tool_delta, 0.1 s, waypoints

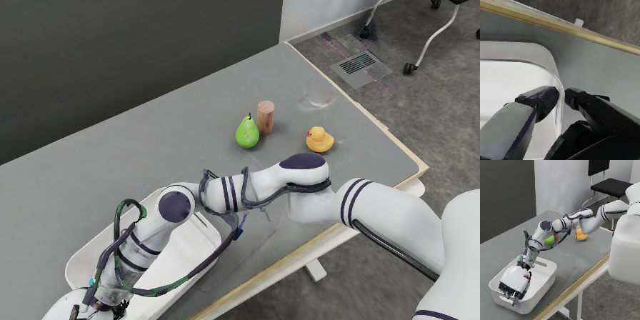R -257 677 67, -21 97 8, -67 -8 -74, 3, tips 22 57 151, 24 86 153, 2 70 89, -16 71 84, -36 71 81. Camera 753, -1 84 54, 100 1 0

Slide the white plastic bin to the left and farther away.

R500501501499500501543t504486503i502511504
